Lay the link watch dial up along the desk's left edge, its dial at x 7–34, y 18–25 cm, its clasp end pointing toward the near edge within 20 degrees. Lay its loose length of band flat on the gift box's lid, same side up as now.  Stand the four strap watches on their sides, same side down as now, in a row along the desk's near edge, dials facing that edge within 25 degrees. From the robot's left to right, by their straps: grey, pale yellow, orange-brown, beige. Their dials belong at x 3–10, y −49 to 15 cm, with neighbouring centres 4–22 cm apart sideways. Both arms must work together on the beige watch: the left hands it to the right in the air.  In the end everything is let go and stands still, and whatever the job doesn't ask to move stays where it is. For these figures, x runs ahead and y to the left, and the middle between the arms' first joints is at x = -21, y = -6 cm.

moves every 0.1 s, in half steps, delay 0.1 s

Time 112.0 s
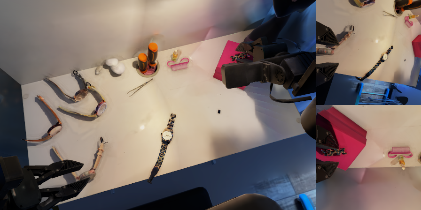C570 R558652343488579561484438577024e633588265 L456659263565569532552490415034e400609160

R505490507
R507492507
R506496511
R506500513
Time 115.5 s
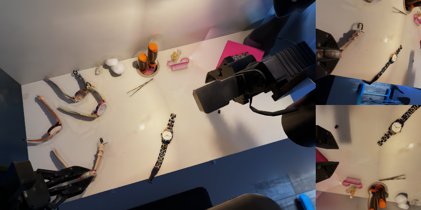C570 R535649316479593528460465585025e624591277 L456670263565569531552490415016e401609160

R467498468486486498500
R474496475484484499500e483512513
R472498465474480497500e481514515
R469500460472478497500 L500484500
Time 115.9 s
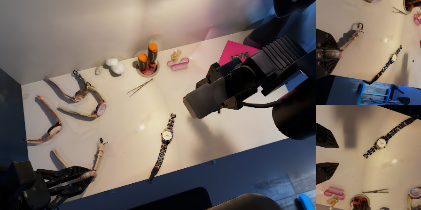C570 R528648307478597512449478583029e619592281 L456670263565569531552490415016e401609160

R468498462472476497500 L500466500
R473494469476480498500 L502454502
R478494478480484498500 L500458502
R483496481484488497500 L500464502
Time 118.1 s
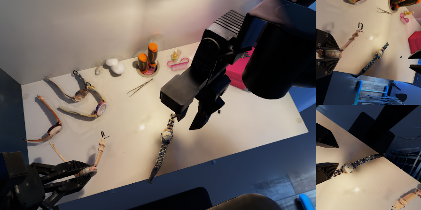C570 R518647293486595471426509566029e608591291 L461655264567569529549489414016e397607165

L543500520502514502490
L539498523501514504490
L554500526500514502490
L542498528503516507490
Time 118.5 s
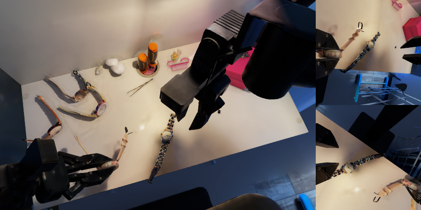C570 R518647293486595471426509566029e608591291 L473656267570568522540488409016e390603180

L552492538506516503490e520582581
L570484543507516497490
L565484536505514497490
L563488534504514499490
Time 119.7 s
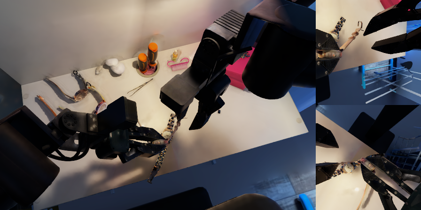C570 R518647293486595471426509566029e608591291 L503655281572569503514490402015e403624221

L515502509
L515502509500504500490
L513502506
L513500506500502500490
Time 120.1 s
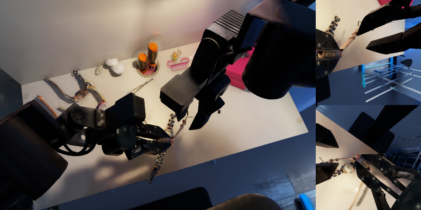C570 R518647293486595471426509566029e608591291 L506655282572569501511490401015e405624225

L513502506500502500490
L507502505
hold
hold
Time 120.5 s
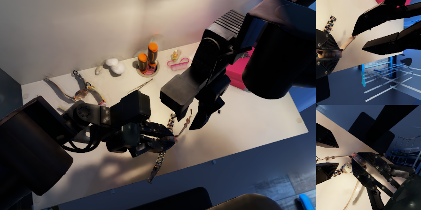C570 R518647293486595471426509566029e608591291 L508655283573569500510490401015e406625227

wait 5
R497516495
R496532489
R497536483
R497532483
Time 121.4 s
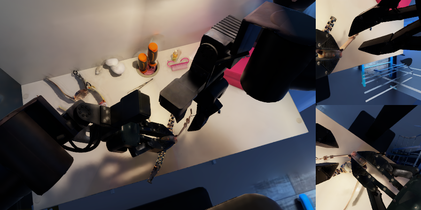C570 R517651292485595471426509567029e608592290 L508655283572569500510490401015e406625227

R496524487
R496520489
R495516491e497496504
R497516491e498496502
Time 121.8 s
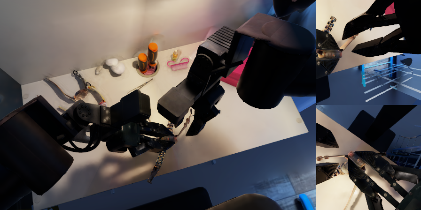C570 R516656290485595471426509566029e608594290 L508655283572569500510490401015e406625227

R501508496
R500504498500500500471
R498502498500500500471
R500500498500498500480
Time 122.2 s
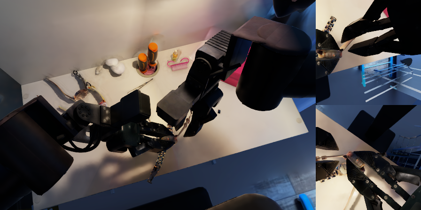C570 R516657290485595471426509567011e607594290 L508655283572569500510490401015e406625227

R501500496
hold
hold
R500494498500500490498 L500496500502500490490
R502486498502500480498 L500490500502500480490
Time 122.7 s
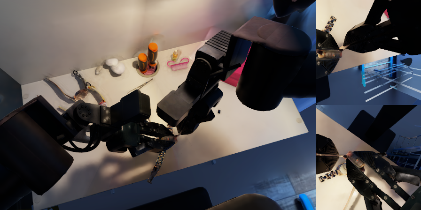C570 R517657290487595471426510566002e607593291 L509655283573568500510490401015e406625226

R496490499502500486498 L496494501500500486490
R496498499 L496498501
hold
hold
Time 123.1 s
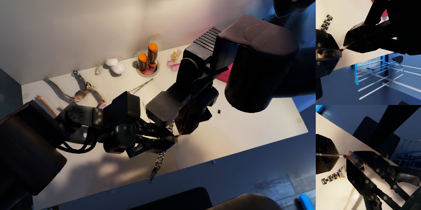C570 R517656289494596472427515567002e602592294 L509654282578562500509489401015e405626222

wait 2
L500498502500500500521
L500498502500500500521
L500500502500500500518
L500502498500500500507
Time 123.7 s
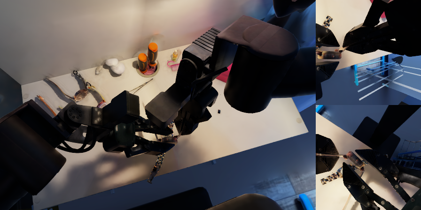C570 R516656289494596472427515566002e602592294 L508654283578562500509490401031e405626222

hold
hold
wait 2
L500480500
L500460500
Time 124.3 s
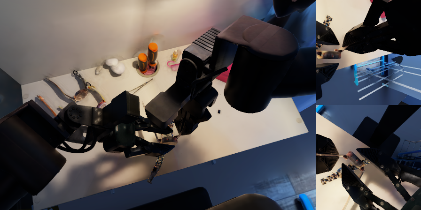C570 R516656289494596472427515566002e602592294 L508653282578563500509489401035e405625223

L503442505
L503442505
R521502506e524482492 L476466508501494504500
R545504510500498500499e544478479 L450492509501486508500
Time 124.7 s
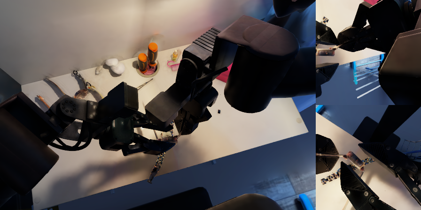C570 R517656289494596471427515566002e603591293 L507645283578563501510489401035e405624225

R558504516 L431508512501482508500
R561506513500498500499 L427512509499482508500
R563508511 L425514509496482509500
R563510509498498500499 L427512509498482512500
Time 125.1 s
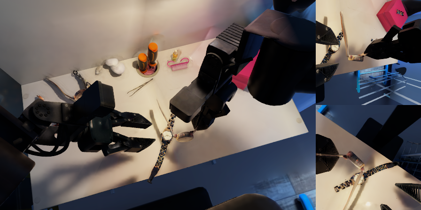C570 R528656293494596472426514566002e613588288 L494646285573567510522490403035e400621219

R563510509 L427512511498482510500
R565510512498498498499 L427512509498482510500
R567510512 L425514509498480510495
R565510512 L427514509498480510495
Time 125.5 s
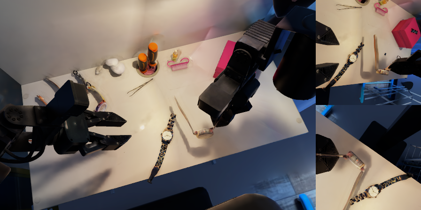C570 R541658295495596471424515564002e622586280 L479648288566573518536491407034e395616212

R565510512500500500499 L428516507496482509500
R565510512 L428514507496482509500
R565510512 L425516511496480509500
R565510512 L427516509498482510500
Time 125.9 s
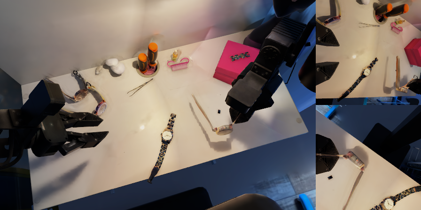C570 R554659298494596472424514563002e629584271 L465651290558578525548492413031e392612205

R565510512498500498499 L427516509498482510500
R567510512 L425516509496482509500
R565510512 L426516507496482509500
R561510511 L425516509498480510500
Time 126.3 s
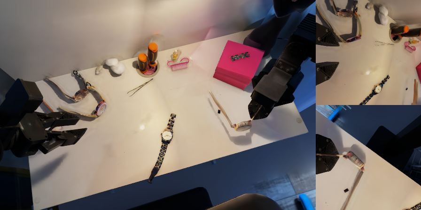C570 R567661301495596472424514563002e634583265 L450654292549582531559495420031e390609200

R555510508498498500499 L425518509498480510500e489472480
R552508507 L432518506496482509500e491472484
R534506504 L455510504497490506500
R518514501 L465508504497492504500
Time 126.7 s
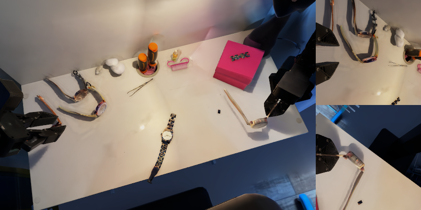C570 R578662304495596471423515562002e636582260 L435657294538585536570499428031e388604196

R513520498500500502499 L460510505499490506500
R511520498 L459510505499490506500
R509512497 L475506502500494502500
R502516498497500504499 L490502500
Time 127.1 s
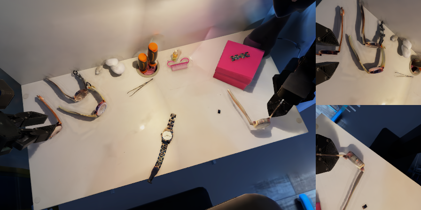C570 R580665304494596472423514563002e637582259 L429659295534586537573500432031e388603195

R500522498499500508499
R501524496497500506499
R501514494
R498512498499498504499
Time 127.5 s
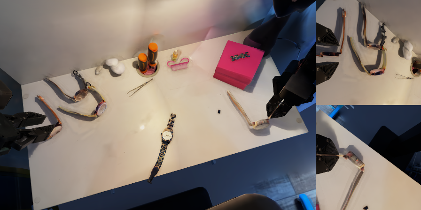C570 R580668304491595471423512563002e637582259 L429659294534586537574500432031e387603195

R496514497 Le495486503
R501518496497500504499 Le495486503
R499518496 L496500501
R501514496497500504499
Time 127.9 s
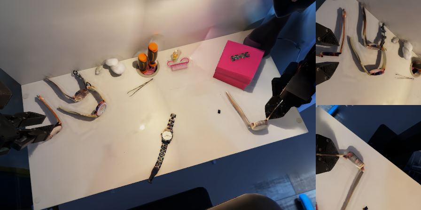C570 R580670304488595471422510562002e636583260 L428659295533586538574501433031e387601195

R498508498
R498504498
R498504498
R499504496
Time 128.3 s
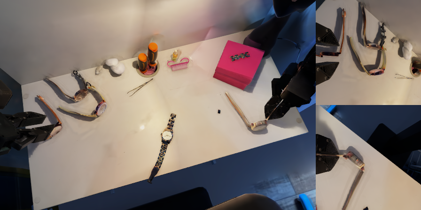C570 R580671304487595470422509562002e636583260 L429659295534586537574500432031e387601195

R499504496
R499504496
R501504496
R500502498
R500502498500500500520 L498518498
R501504496500500500520 L499538496500502500500
R498502498500500500517 L499552492
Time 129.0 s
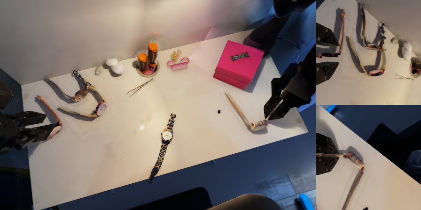C570 R580672304487594470422509562015e636583260 L428662295534586538573501432031e387602194

R498498500500500500507 L501552492
R500476500 L501542494
R500454500 L503534494
R493444484509506497500 L503520496498500500469
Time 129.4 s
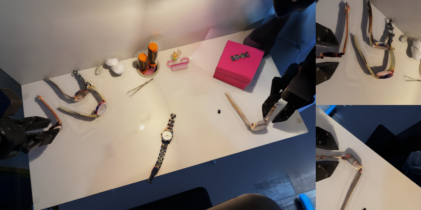C570 R580669303487594469422510562021e637582259 L428669294534586538573501432031e388603193

R484446465515512495500 L504508499498500500469
R485460469511508498500 L502500500500500500480
R484468465513512496500 L502500500500500500487
R482466454518520493500 L502500500500500500487
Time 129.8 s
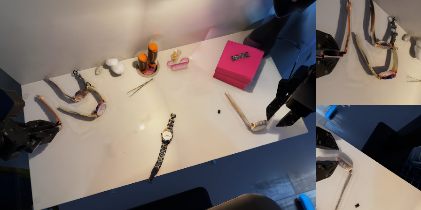C570 R578660297488597477428508568021e640578250 L428671294534587537573501432013e388604193

R483472458515512497500 L502500500500500500487
R485484469515512495500
R486492467520518491500
R486494473513510496500 L502482500
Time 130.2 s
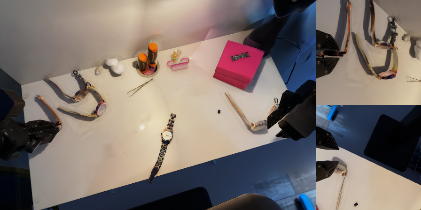C570 R575656289491599490437502578021e643575240 L428671294534587537573500432013e388604193

R494498487 L500466500
L499454504
L497458504
L497464504
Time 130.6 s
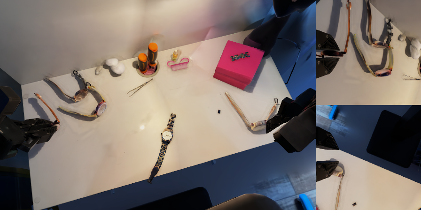C570 R574656287492599493439500579021e643574237 L429665294534587536573500432013e387603194

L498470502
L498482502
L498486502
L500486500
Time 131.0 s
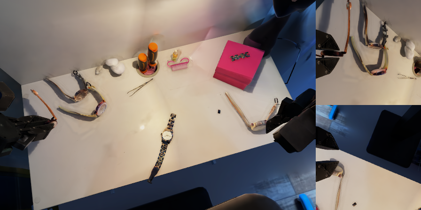C570 R574656287492599494439500579021e643574236 L429661294534587537573500432013e387601195

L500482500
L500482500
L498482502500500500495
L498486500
